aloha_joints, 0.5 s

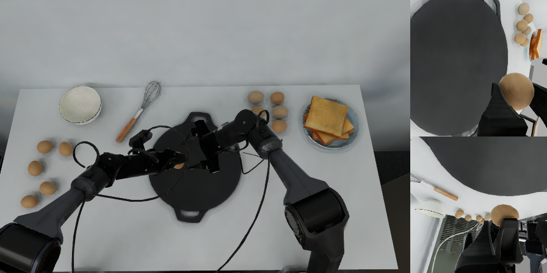R joints 22 115 -85 50 61 68, 344 2 138, -10 71 -70, -95 -28 -14, 65. L joints -20 100 -53 -79 33 31, 337 42 110, 28 -69 -67, 8 -68 73, 41. Camera 67 -48 985, 36 1 -93, -2 -100 -1
[-0.352, 1.753, -0.922, -1.380, 0.583, 0.546, 0.41, 0.381, 2.001, -1.482, 0.876, 1.062, 1.191, 0.65]

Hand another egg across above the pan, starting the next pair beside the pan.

[-0.354, 1.752, -0.942, -1.396, 0.587, 0.553, 0.36, 0.382, 2.012, -1.498, 0.899, 1.075, 1.190, 0.66]
